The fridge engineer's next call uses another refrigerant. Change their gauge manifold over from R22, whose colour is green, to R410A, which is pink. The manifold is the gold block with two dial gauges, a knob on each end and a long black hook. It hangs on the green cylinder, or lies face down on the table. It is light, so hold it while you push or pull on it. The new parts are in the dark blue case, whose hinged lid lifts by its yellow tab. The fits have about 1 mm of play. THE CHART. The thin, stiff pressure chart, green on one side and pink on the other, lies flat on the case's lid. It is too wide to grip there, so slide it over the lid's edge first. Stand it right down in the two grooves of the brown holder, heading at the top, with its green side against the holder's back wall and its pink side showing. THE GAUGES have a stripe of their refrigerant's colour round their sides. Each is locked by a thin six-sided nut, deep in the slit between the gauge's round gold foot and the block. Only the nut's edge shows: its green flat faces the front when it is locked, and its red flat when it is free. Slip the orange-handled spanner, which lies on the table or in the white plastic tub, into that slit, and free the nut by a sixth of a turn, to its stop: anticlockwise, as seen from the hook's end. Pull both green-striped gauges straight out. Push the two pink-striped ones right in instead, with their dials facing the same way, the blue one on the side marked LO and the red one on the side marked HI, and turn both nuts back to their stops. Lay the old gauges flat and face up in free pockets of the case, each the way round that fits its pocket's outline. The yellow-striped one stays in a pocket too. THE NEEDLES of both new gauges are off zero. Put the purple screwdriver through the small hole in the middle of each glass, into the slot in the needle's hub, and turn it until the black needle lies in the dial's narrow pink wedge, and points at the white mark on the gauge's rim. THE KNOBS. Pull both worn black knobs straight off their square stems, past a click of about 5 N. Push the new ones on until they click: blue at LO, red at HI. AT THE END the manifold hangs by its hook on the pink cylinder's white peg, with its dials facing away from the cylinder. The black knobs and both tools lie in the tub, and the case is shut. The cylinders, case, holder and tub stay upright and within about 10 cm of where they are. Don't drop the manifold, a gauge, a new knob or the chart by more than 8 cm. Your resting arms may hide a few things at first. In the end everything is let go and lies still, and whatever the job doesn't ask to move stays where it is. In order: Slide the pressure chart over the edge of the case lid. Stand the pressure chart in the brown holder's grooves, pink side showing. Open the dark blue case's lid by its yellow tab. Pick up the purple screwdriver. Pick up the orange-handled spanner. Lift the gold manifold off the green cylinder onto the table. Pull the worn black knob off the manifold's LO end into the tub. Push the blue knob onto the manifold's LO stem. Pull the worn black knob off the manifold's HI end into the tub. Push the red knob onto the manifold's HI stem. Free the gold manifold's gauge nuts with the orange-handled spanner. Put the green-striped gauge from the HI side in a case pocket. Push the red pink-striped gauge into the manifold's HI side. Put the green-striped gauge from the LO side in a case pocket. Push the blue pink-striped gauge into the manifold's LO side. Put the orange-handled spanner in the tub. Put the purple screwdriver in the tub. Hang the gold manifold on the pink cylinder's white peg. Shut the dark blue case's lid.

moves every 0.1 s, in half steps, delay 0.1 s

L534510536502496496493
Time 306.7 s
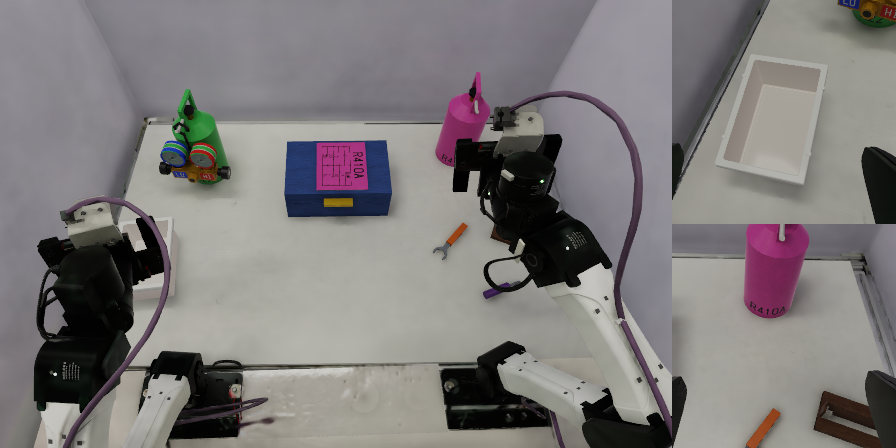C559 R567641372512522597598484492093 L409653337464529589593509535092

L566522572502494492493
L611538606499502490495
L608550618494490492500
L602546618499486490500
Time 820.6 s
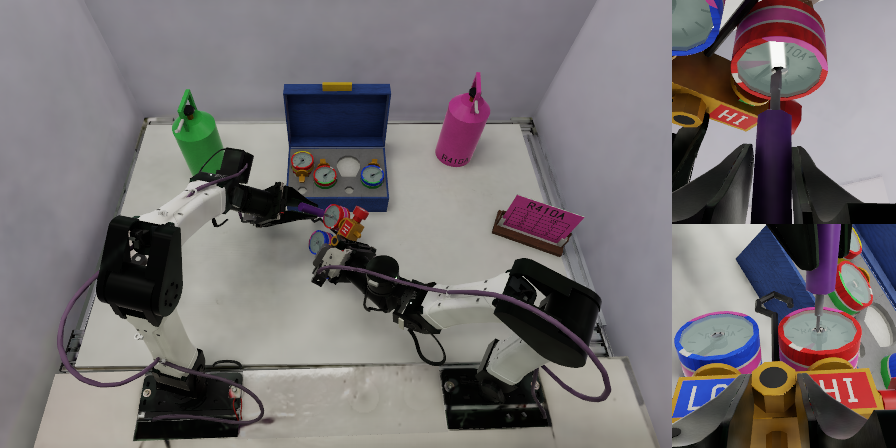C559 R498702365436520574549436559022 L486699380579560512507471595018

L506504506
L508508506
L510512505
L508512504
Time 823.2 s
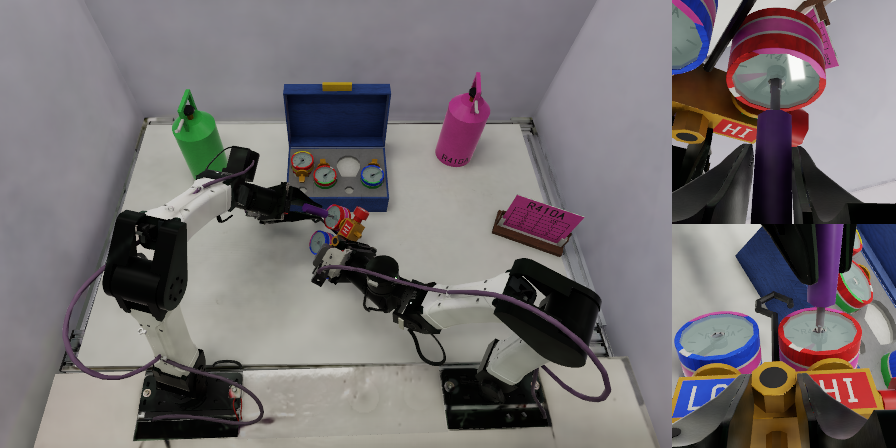C559 R498703365436520574549436559022 L488700381579561510517463591018

R498496500 L496502496539540512490
R498496500 L496502498541540512490
R498496500 L496502498541540512490
R498496502 L496500500539538512490
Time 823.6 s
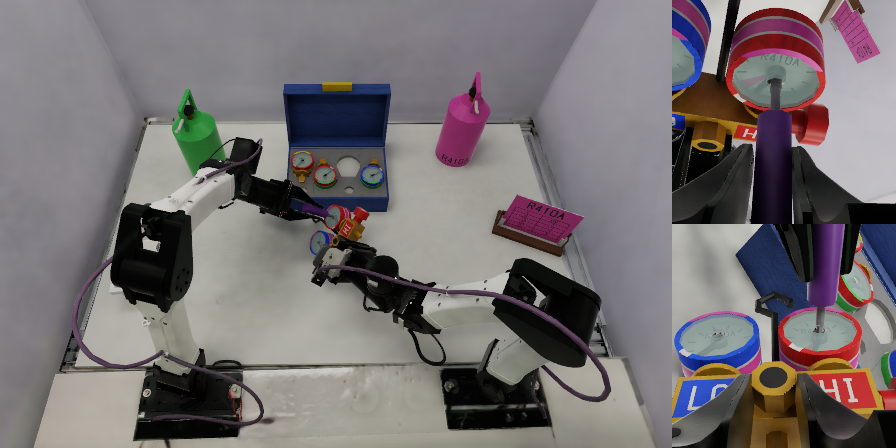C559 R498703365436520574549436559022 L488700382578563507534449579018

R500496502 L498500502537534512490
R500496502 L500498502531528512490
L500500502526522509490
L500498504522518507490
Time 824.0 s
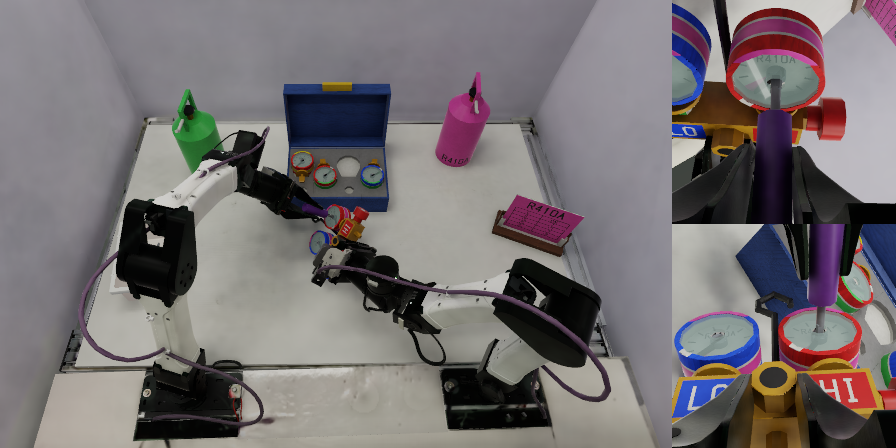C559 R498703365436520574549436559022 L488700382576564505546440565018

L500498504520516507490
L500498504516512505490
L500500504512508505490
L500500504510506505490
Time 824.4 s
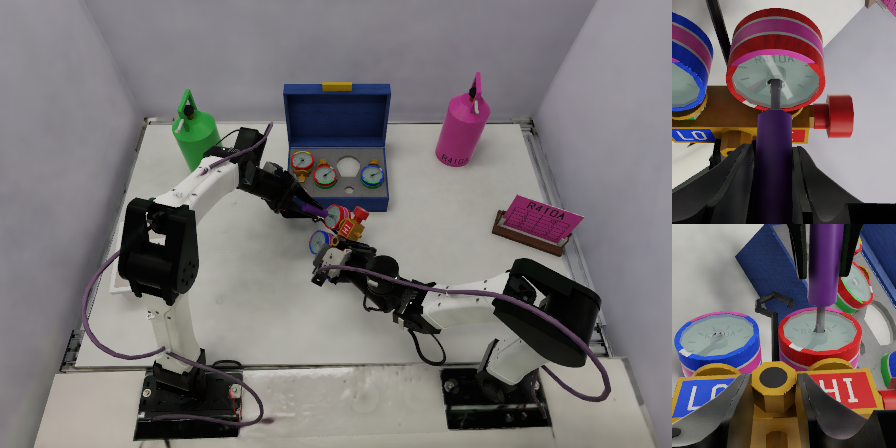C559 R498703365436520574549436559022 L488700382576565505551437559018

L500500504508504504490
L500500504508504504490
L500500504506502502490
L500500504
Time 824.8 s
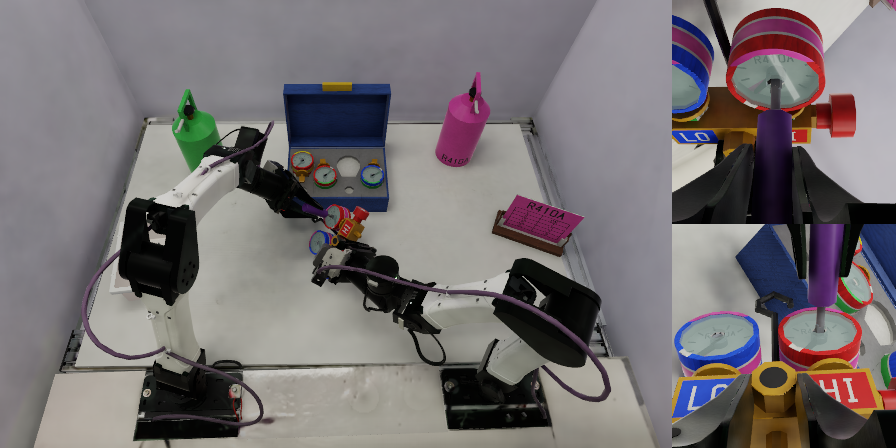C559 R498703365436520574549436559022 L489700382575566505552436556018

hold
L500500504
L500500504
hold
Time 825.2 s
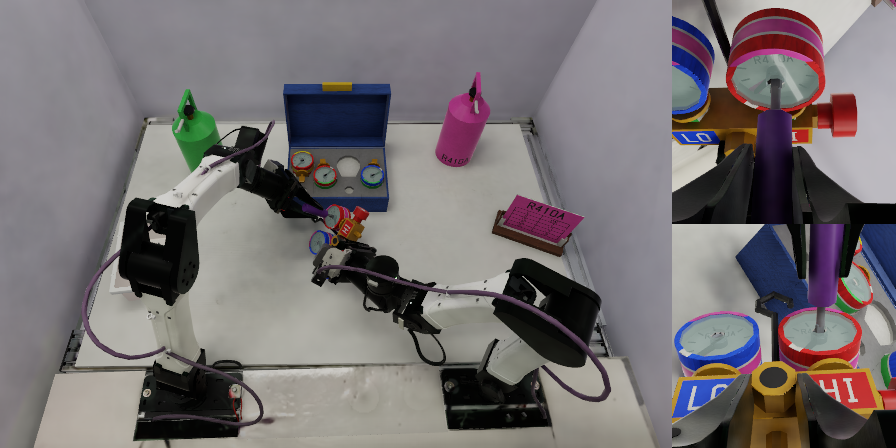C559 R498703365436520574549436559022 L489700382575566505553436556018

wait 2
L498498502492492500490
L496496500484486497490
L486490493484486497490
L479484487486490497490
L467472480490496499490
L455462476492498500490
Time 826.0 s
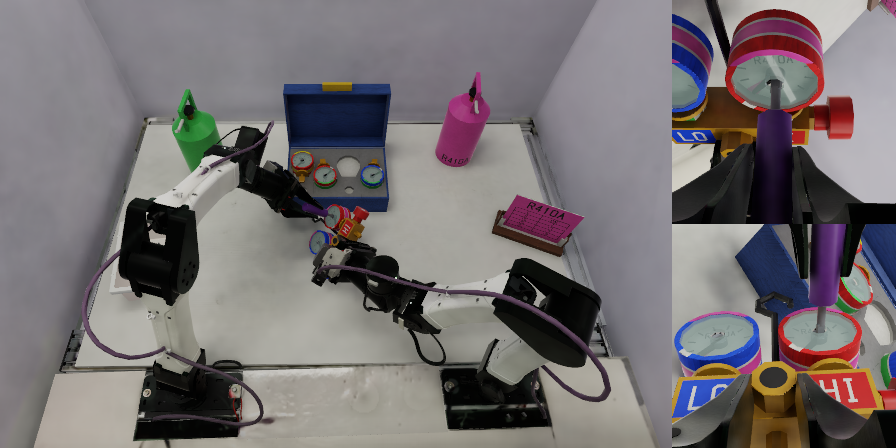C559 R498703365436520574549436559022 L488699382575566505551438559018

R504504500498502498490 L425452474508500506490
R514512505496508496490 L399444473525504511490
R552498503492524498490 L365448471547508521490
R586482499488536501490 L349458468561512527490
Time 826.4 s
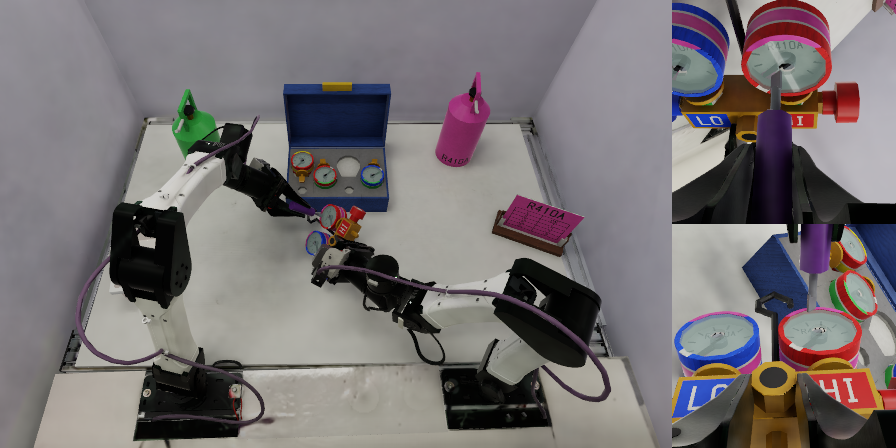C559 R497702364434519573548436560022 L479696382572568509553437556018

R611458488488544505490 L348476454560518535490
R625446479487548509490 L350488450558522541490
R631464479485550511490 L350498452556524547490
R631496481479552509490 L350506454553524551490
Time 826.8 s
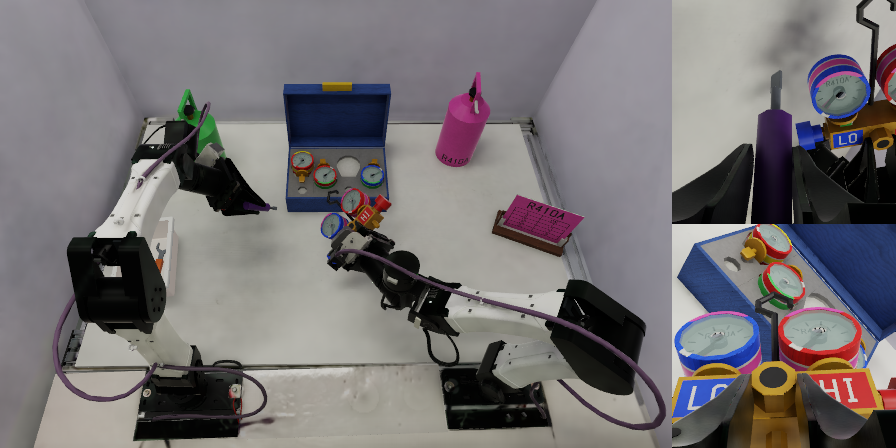C559 R509685365447509584567443548022 L454691380560574529566433533018

R624526495477552509490 L350508456551526555490
R622540505477554511490 L352510458551526557490
R615548516479554513490 L352512462549526561490
R615552524481556515490 L352514464547526563490
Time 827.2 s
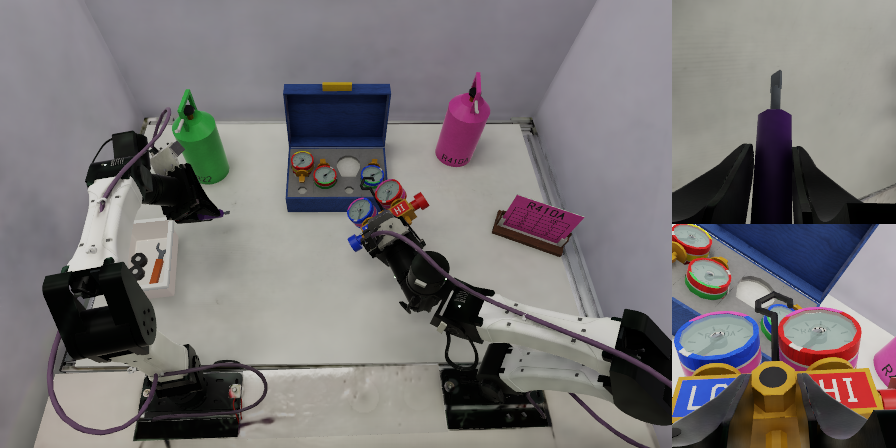C559 R524675364466504594584457532022 L430692376542579545584448513018

R610558532485556517490 L347516474547528567490
R606562538485554519490 L343518482544528570490
R600566543489552521490 L345528486538528574490
R594570549491552526490 L348534490534526574490
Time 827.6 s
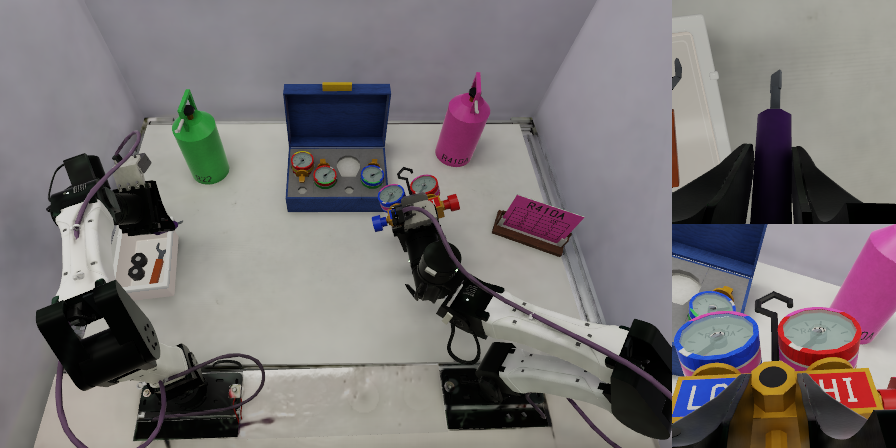C559 R539674371493502600595470508022 L406695371521579557597475498018

R583580557495550526490 L396558496527520556490
R579586562495550526490 L438576505520514535490
R572594568499548526490 L477582509515510517490
R566596572501546526490 L493576512514508509490
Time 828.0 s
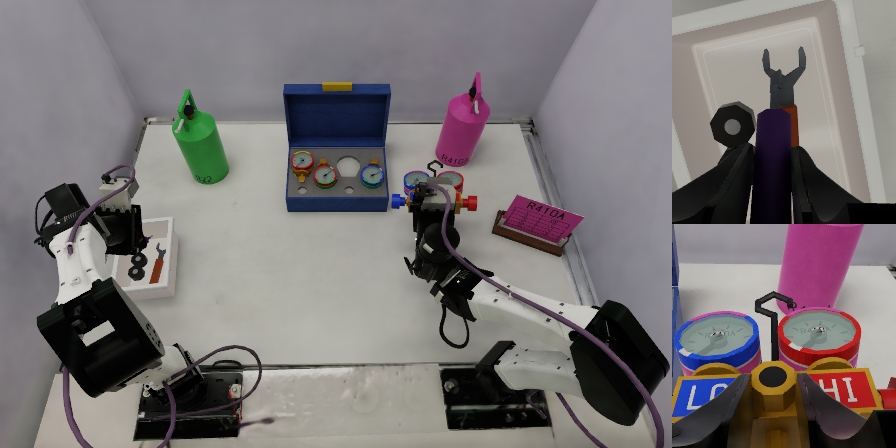C559 R552681382519502598597484481022 L391707367507579561600499490018

R554594577505542524490 L499568512510506503490
R544586582509538524490 L504562506506504498490
R534580584511536525490 L504538504506502498490
R530582580513532523490 L506518500504502496490
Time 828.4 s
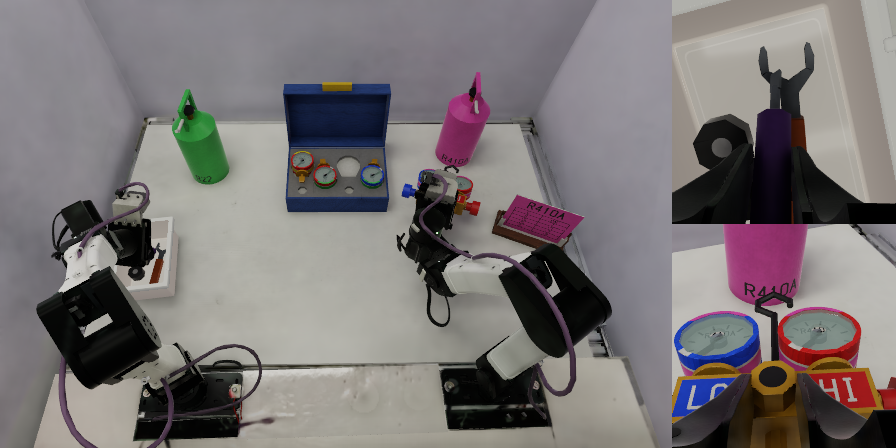C559 R560696395541504591591492460022 L391719367507579561599501488018

R521586551507522516490 L508504500506502496490
R515594527503514510490 L508504498
R510592501498508506490 L510504497
R508588494496504504490 L510506497
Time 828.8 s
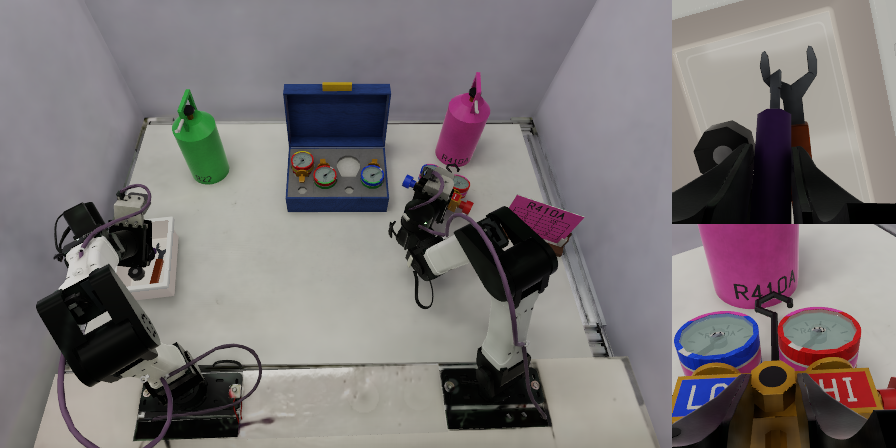C559 R563708405550503586586501450022 L390720368506578562599502488018

R506576492492502502490 L510506495
R507566490490502499490 L510506495
R507552488488502497490 L510504495
R507546488486500495490 L510500497
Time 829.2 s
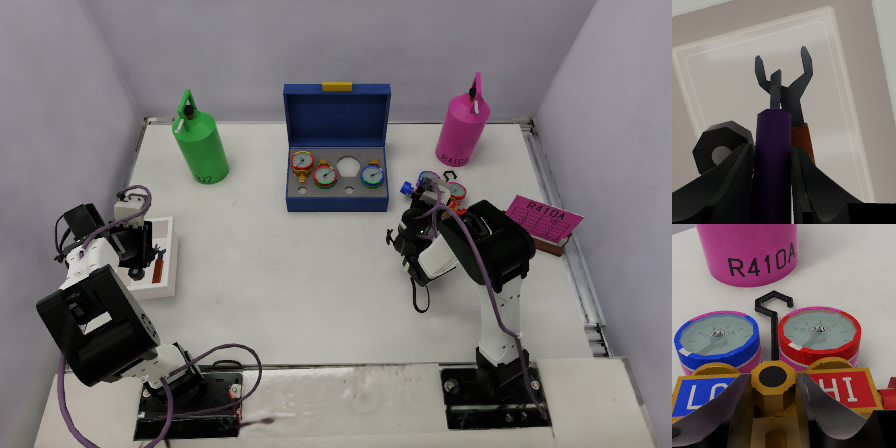C559 R563715405551502586586503449022 L390720368506578562599501488018

R507544486484500495490 L508498500
R507542486484500493490 L506496500
R507542486482500493490 L504494500
R507542486482500493490 L502494500
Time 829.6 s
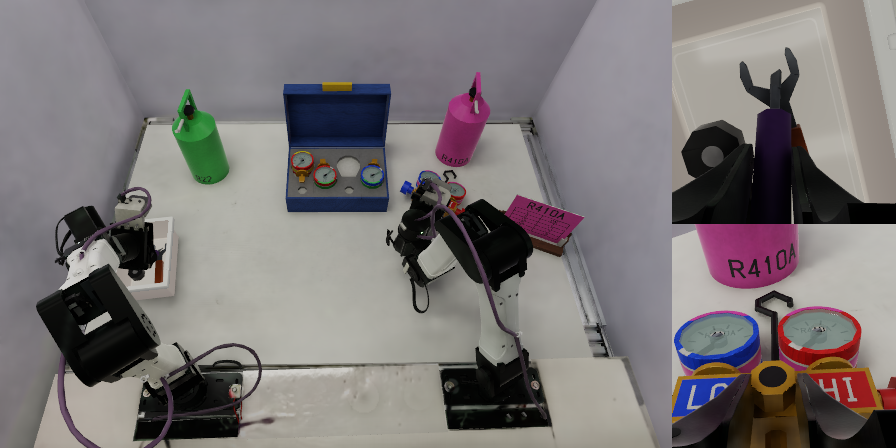C559 R563715405551502586586504449022 L391721367508577563599500487018

R507542486482500493490 L502494500
R507542486482500493490 L500496500
R507540486482500493490
R507540486482500493490
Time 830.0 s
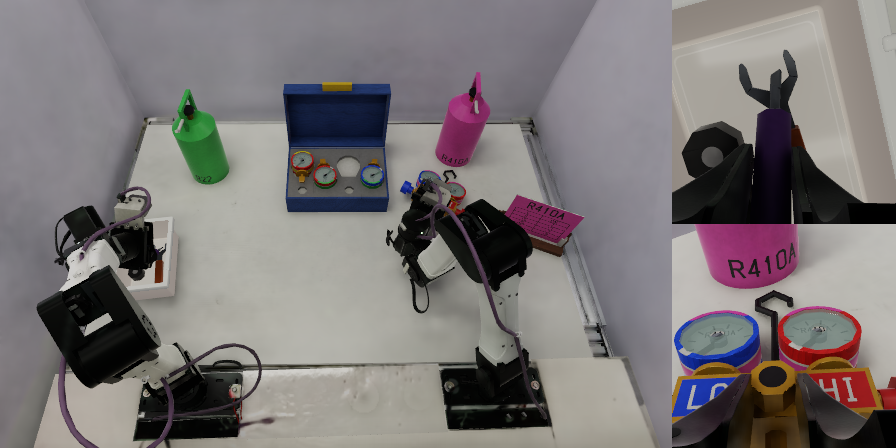C559 R563715405551502586586505449022 L391720367508577563599500487018

R507538486482500491490
R507534486484500491490
R507528488486500491490
R507520490490500493490
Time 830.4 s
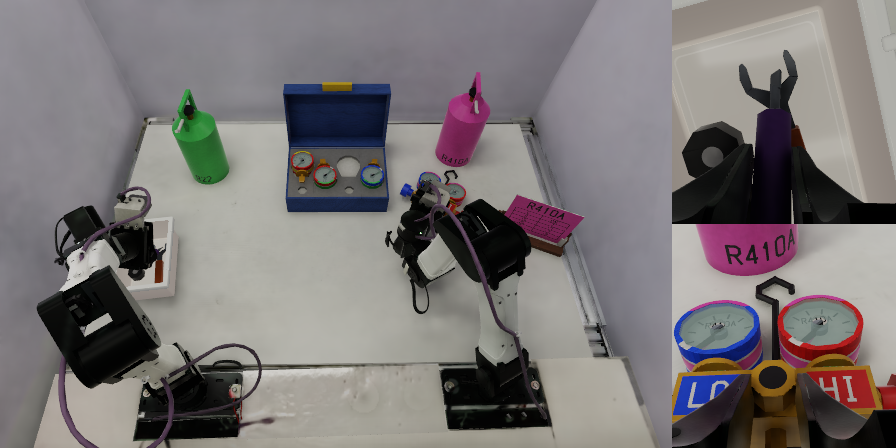C559 R563718405551504586586502449022 L391720367508577563599500487018

R504510492494502496490
R504504496
R504502496
R504502496
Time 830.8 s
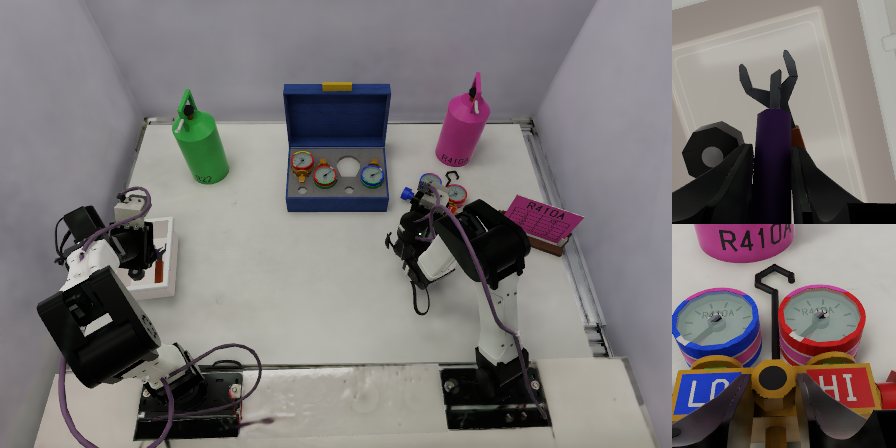C559 R563720404551506586586500449022 L392720367509577563599500487018

R504502496
R504502496
R504502496
R504502496
R502502496
R502502498
R504502498
R504502498
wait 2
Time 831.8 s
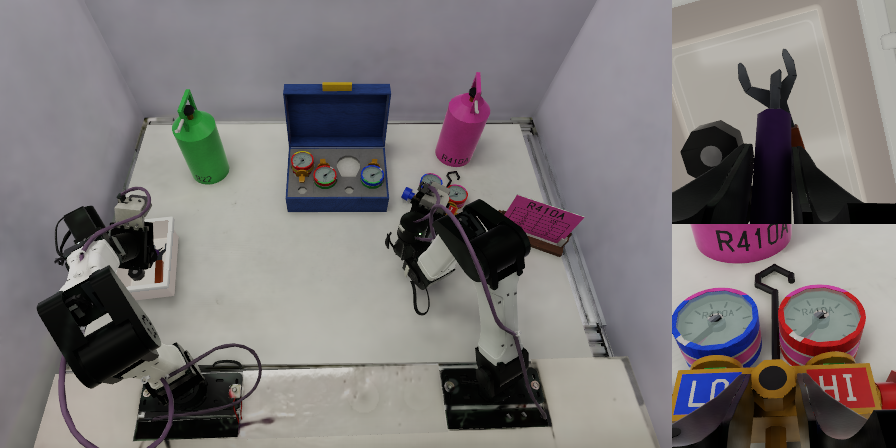C559 R564720404551506586586500449022 L392720367509577563599499487018

R500502500498500498521 L500500500500500500514
R500502500498500500521 L500500500500500500514
R500502500498498500519 L500500500500500500513
R492498506502494502500
R488498507502492502500
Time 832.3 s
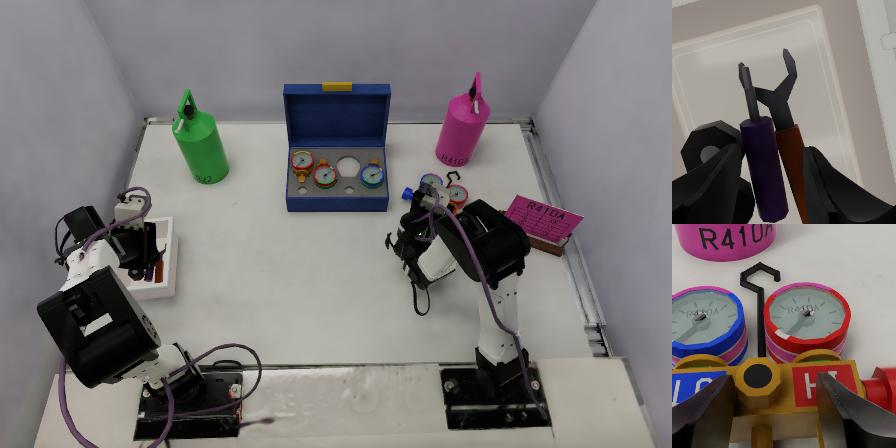C559 R565720403554506584584498446042 L392720367509577563599499487030

R490498507502492502500
R492498506502494502500
R494500504 L502502496496500500500
R496502502500496502500 L506504492494500498500
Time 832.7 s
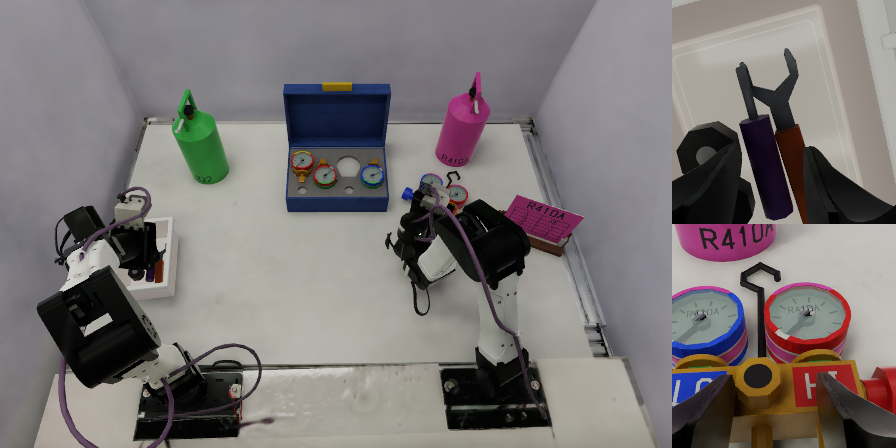C559 R565720403554506584584498446042 L392720367509577563599499487030

R483490479494496498500 L509480486492500496500
R470480456490498495500 L511454485490500495500
R463470450479488485505 L509408488494500498500
R457462452471480478505 L504372494
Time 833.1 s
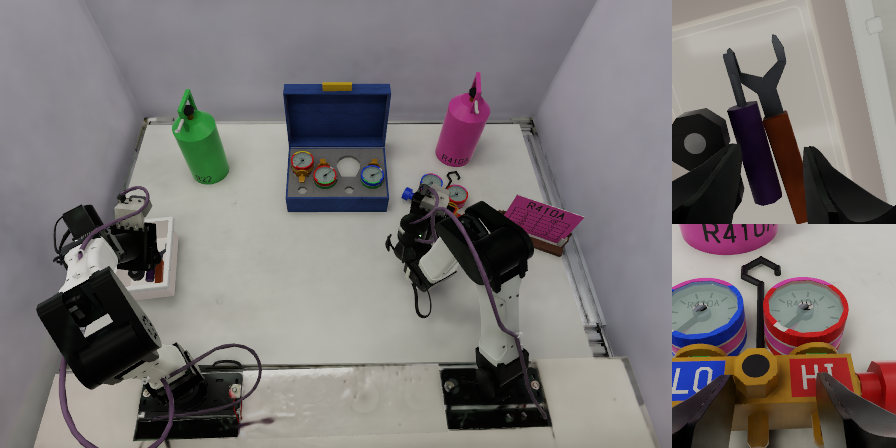C559 R563720400552508585586494449042 L393718366511579560599496487030

R473462477462472470500 L504354500500498504500
R488466495456468466500 L508352502498498506500
R496478506448464461500 L544386534503508516540
R497488510444462461500 L581416564511516525540
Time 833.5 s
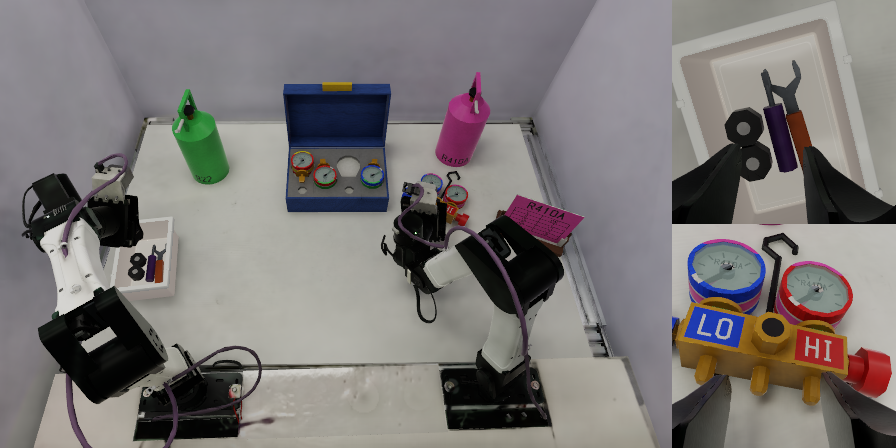C559 R559717395541520589590472465046 L391694369507576565599503487036

R499482516442460463500 L618450586519520527540
R495470520444460469500 L621456599527518527524
R495464520443458473500 L612450610537510526519
R495464518443458475500 L610450614543504520508
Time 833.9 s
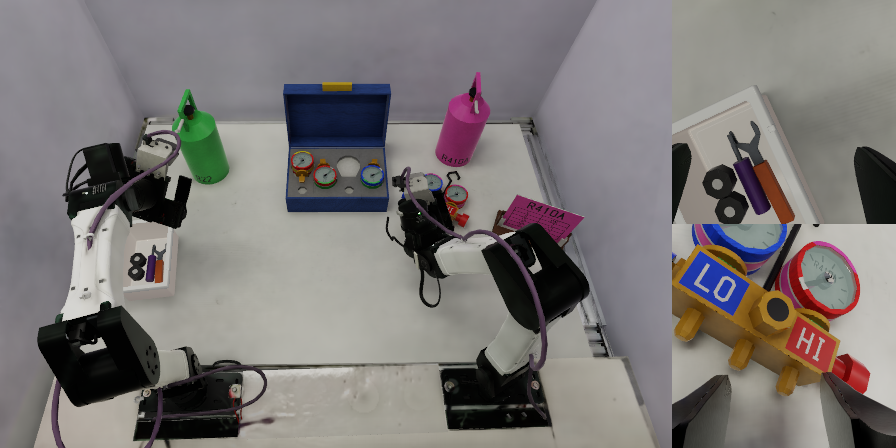C559 R561719395530542585585448495046 L412686380511572568594515469088

R497468514441456479500 L610452616547498513500
R497468510439454481500 L612456620548492507500
R498466508439454487500 L614460622548488501500
R498466508438454491500 L618458622550486495500
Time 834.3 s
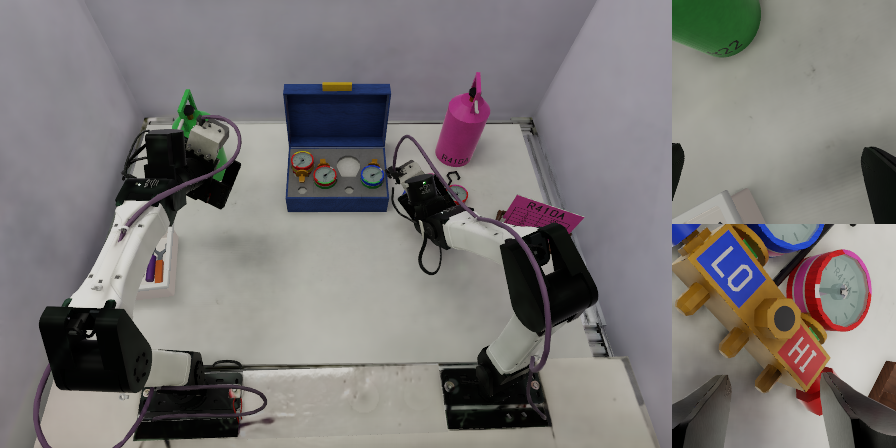C559 R562717397520566573577444530046 L433681394513560579589527464092

R498476506436452497500 L618446624555482487500
R500486502432452502500 L620432625557478481500
R500486498431452508500 L621420627560474473500
R498480498433454514500 L624412625562472467500
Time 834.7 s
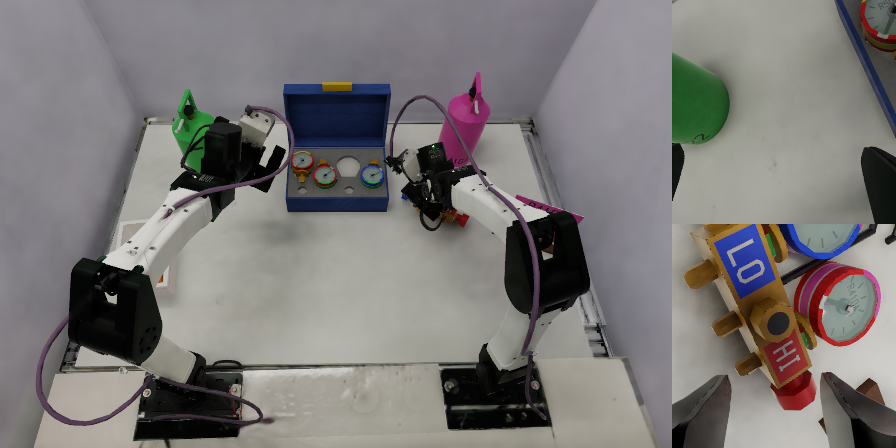C559 R563714399508586551567458561046 L454681409514547587590531469092

R498476496435456525500 L624414621560470461500
R498474492436460531500 L622420615556468457500
R496496500450468529500 L622426611553468453500
R494516506463476524500 L620432607551466451500
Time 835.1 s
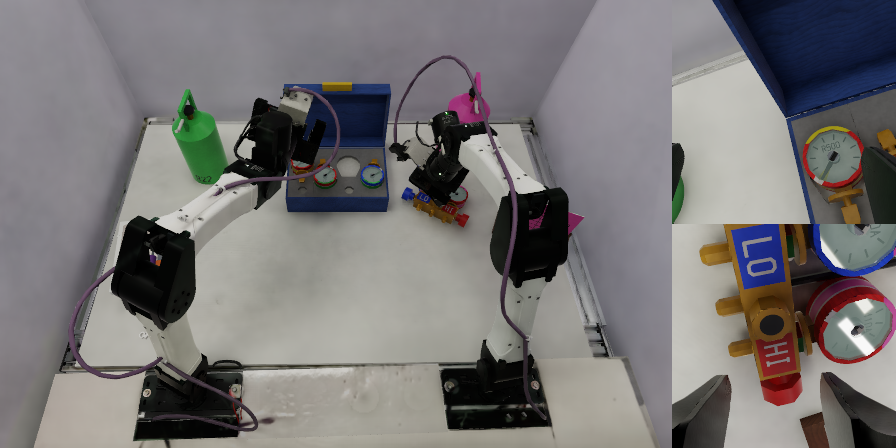C559 R564712402492597522558487581046 L476676425512526596595525482092

R490516503479484515500 L627438603547470450500
R491500510494492508500 L633444599543474450500
R491482512504494504500 L589454565532480460500
R491470520512498505500 L542466530522484471500
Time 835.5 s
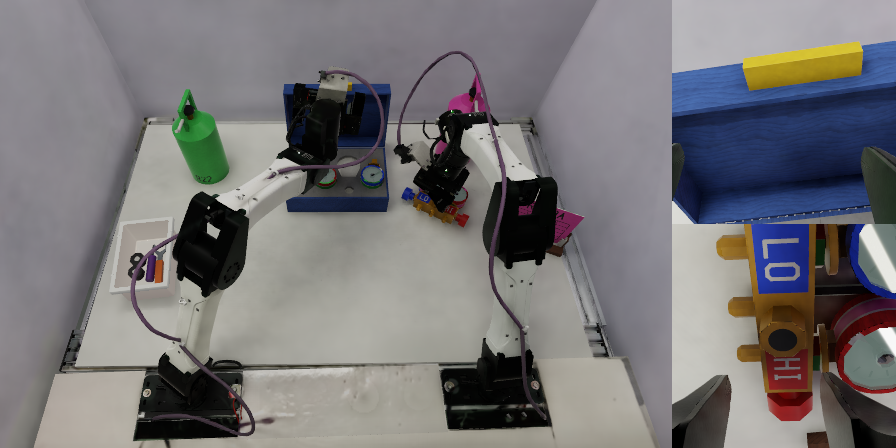C559 R566718400485599505553504585046 L498671442506507600599510493092

R491470524512498505500 L500474504513486481500
R493472524512498505500 L490462503513488485500
R493472524512498505500 L492464504513490487500
R493472524512500503500 L494466504511492489500
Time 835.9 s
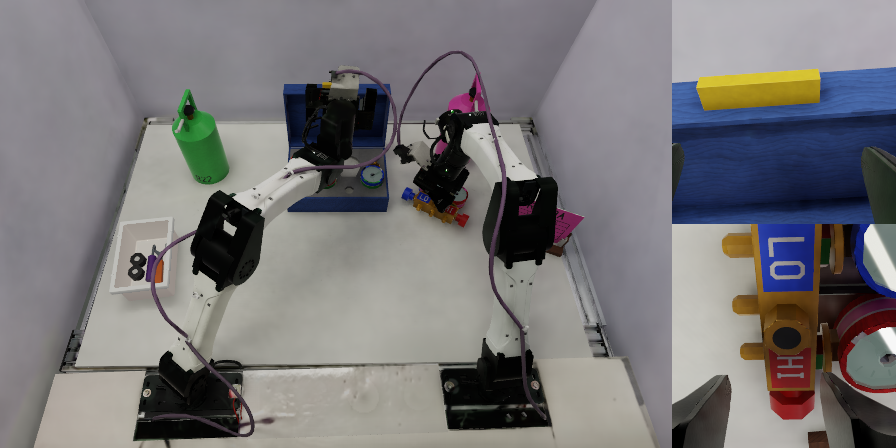C559 R565718400485599504552504585046 L502672443503504600600505496092

R493476520512500503500 L496470504511494489500
R495484514508500502500 L500478502506496492500
R498490506 L500492500
R498490506
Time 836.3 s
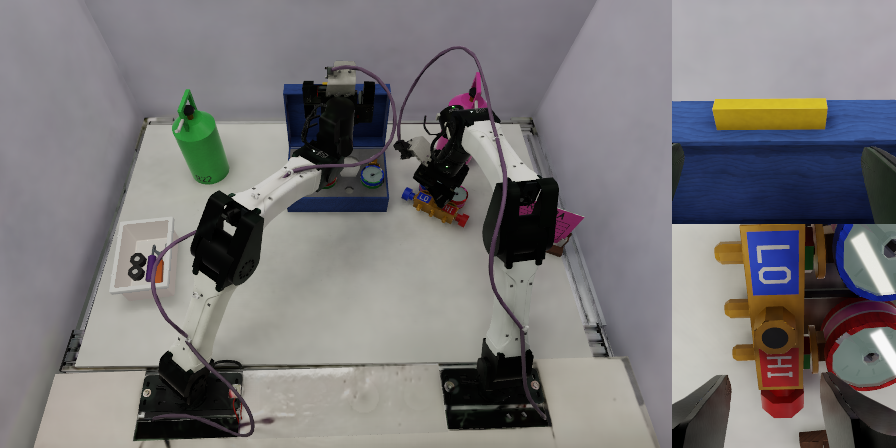C559 R565716402484598507552502585046 L501667444500498600600499500092

R498490506 L504508500
R500492506 L504510500
R500492506 L504510500
R500492504 L502510500
R500492504 L502508500
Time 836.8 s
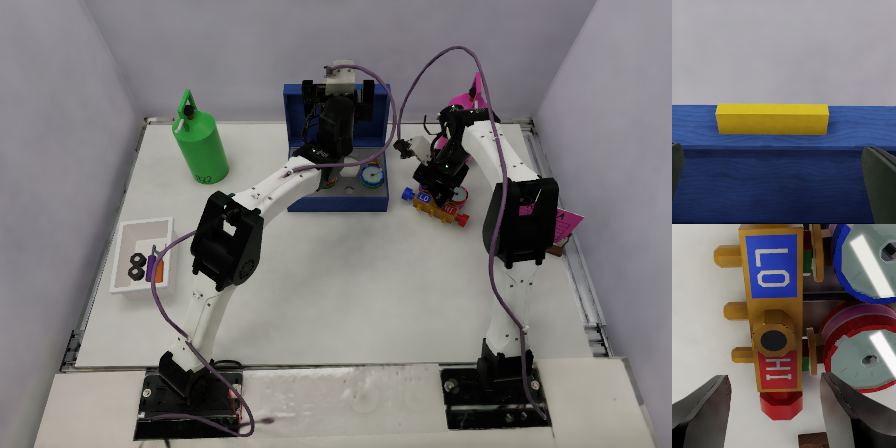C559 R565716403483598508552502585046 L500666444499498600600499501092

R500492502 L502508500
R500492500 L502508500
R500494500 L500508500
L500508500
